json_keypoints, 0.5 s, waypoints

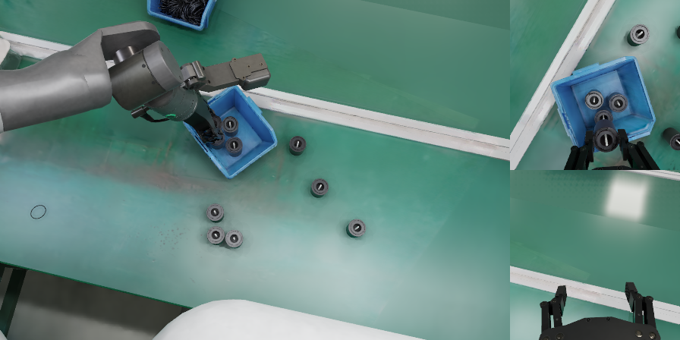R 460 -339 206, 77 19 -60, 26 -96 3, 72. L 396 176 109, 16 -23 -96, -82 -57 -1, 30. Camera 126 45 903, 25 5 -97, 21 -98 0
{"right": {"points": [367.3, -362.3, 278.7, 448.2, -294.8, 205.1, 472.3, -383.9, 207.7]}, "left": {"points": [376.5, 202.9, 224.3, 375.2, 161.5, 108.9, 416.8, 190.0, 109.2]}}

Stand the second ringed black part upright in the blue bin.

{"right": {"points": [367.3, -362.3, 278.7, 448.2, -294.7, 205.1, 472.3, -383.9, 207.7]}, "left": {"points": [394.8, 150.0, 210.0, 394.4, 110.2, 94.7, 431.1, 133.7, 94.7]}}
